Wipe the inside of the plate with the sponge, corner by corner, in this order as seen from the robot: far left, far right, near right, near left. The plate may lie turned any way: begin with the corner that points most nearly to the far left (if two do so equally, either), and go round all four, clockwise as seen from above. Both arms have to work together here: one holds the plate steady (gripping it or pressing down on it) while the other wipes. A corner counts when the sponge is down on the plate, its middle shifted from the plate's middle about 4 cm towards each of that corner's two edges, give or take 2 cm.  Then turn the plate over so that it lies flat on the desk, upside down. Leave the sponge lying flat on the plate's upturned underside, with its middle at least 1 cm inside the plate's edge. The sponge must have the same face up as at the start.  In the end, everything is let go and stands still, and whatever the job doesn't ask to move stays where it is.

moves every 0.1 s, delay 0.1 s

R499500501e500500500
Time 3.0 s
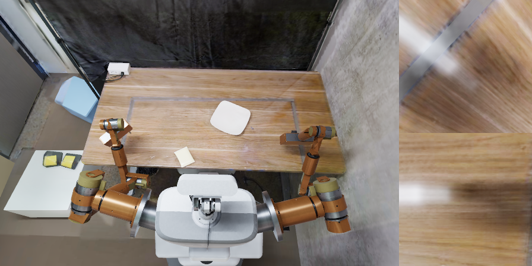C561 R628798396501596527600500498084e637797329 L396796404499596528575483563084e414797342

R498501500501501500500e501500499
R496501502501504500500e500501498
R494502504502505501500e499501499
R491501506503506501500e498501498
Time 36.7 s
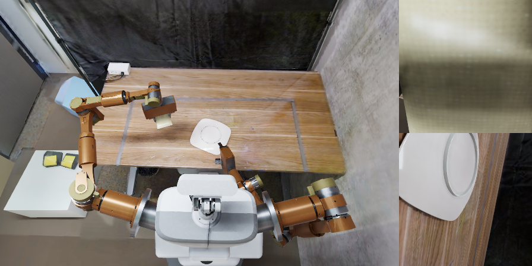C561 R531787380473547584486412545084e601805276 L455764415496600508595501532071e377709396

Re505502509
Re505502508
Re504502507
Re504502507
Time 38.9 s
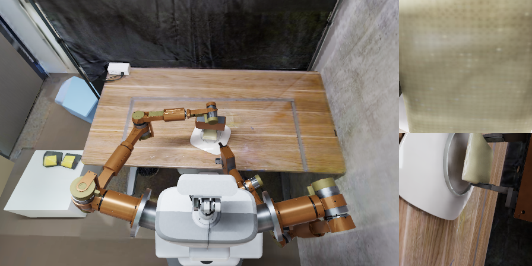C561 R531787380473547584486412545084e601805276 L519800415501600509599500489071e436732392

L500507500
L500507500
L500508500
L500507500
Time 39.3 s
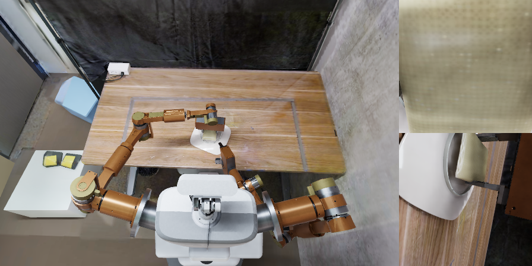C561 R531787380473547584486412545084e601805276 L518803416501600509599500489071e436733392

L500504500e500495501
L500502500500500501514e500494502
L500500500500500501514
hold
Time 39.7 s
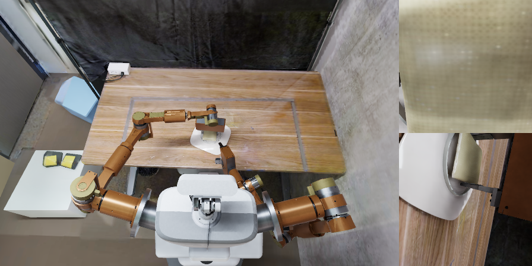C561 R531787380473547584486412545084e601805276 L518804416500600509599501489084e436732392

hold
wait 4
L499494500
L500488500
L499479500
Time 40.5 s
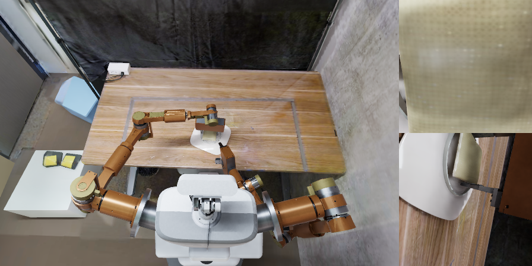C561 R531787380473547584486412545084e601805276 L518803415500600509599501488084e436731393

L498472499
L490464495
L483459491
L475461488
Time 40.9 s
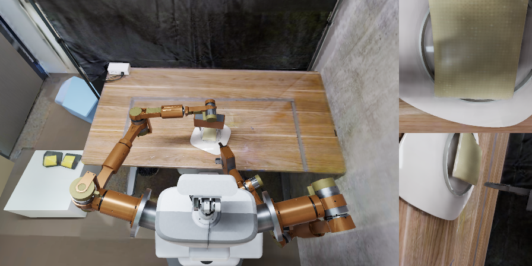C561 R531787380473547584486412545084e601805276 L514788413500600509599501488084e431725395

L470463484
L467465482
L467467482
L472474486
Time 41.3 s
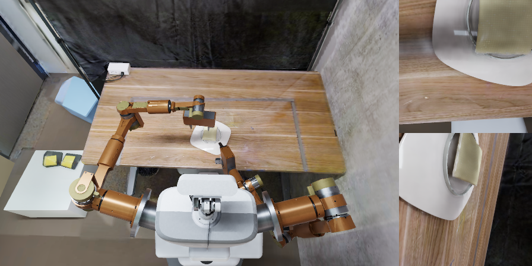C561 R531787380473547584486412545084e601805276 L501773405500600509599501488084e420719398

L478480489
L489489494
L498497499
hold
